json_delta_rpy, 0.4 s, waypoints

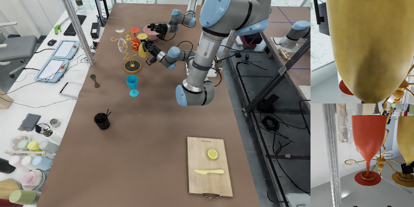R 450 -163 267, 74 59 33, -62 78 -1, 46. L 501 13 271, 77 -55 34, 58 81 0, 14. Camera 375 1109 1021, 1 -56 -83, -100 -3 1

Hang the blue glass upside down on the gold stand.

{"left": {"position": {"x": 0.0, "y": 1.1, "z": -2.8}, "rotation": {"roll": 0.0, "pitch": 0.1, "yaw": 0.0}, "grip": 0.52}}
